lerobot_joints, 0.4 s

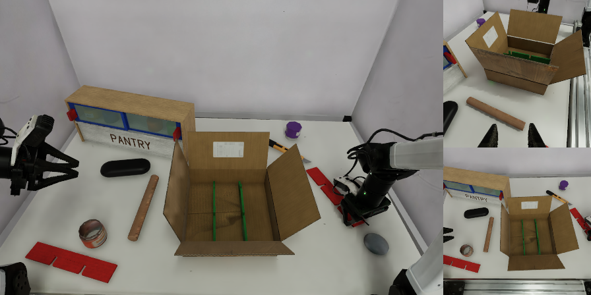R joints -2 98 52 -44 0 -24, 269 -405 13, 0 0 -100, -39 92 0, 63. L joints 11 58 59 -76 64 71, 188 283 274, 30 -85 -42, -94 -34 1, 29. Camera -183 -18 678, 74 0 -67, 2 -100 2
{"right_j1.pos": -2.1, "right_j2.pos": 97.9, "right_j3.pos": 51.8, "right_j4.pos": -43.9, "right_j5.pos": -0.3, "right_j6.pos": -24.4, "right_grip.pos": 67, "left_j1.pos": 11.5, "left_j2.pos": 57.6, "left_j3.pos": 58.9, "left_j4.pos": -75.6, "left_j5.pos": 63.9, "left_j6.pos": 71.5, "left_grip.pos": 30}

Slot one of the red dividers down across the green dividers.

{"right_j1.pos": -2.1, "right_j2.pos": 97.9, "right_j3.pos": 52.1, "right_j4.pos": -44.4, "right_j5.pos": -0.3, "right_j6.pos": -24.5, "right_grip.pos": 34, "left_j1.pos": 11.5, "left_j2.pos": 57.6, "left_j3.pos": 58.9, "left_j4.pos": -75.6, "left_j5.pos": 63.9, "left_j6.pos": 71.5, "left_grip.pos": 31}
